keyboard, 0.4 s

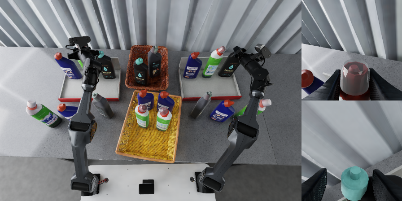R 471 692 624, -9 30 95, 77 62 -12, 54. L -358 669 614, -55 36 76, 83 32 45, 32. Camera 926, 1 90 44, 100 -1 0

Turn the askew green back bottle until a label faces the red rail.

L> w1 x32
